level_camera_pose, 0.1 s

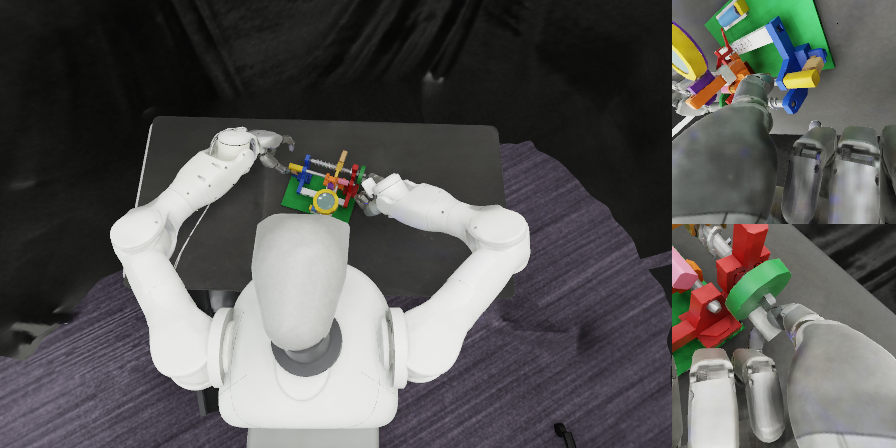R 116 1185 511, -41 39 82, 14 -87 48, 14, tips -35 -88 193, -34 -109 193, -17 -77 100, 3 -78 93, 23 -84 83. L -137 1128 553, 34 93 -15, 9 13 99, 66, tips -52 59 201, -52 136 201, -20 75 101, 1 77 96, 18 80 85. Camera 1240, 1 95 30, 100 -1 0
R529796378459539582514413548014t500500500i500500500m500500500r500500500l500500500 L466782388534593485509513599066t500500500i500500500m500500500r500500500l500500500

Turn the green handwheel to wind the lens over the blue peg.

R529796377459539582514414548000 L466782388534593485509513599068t500501500
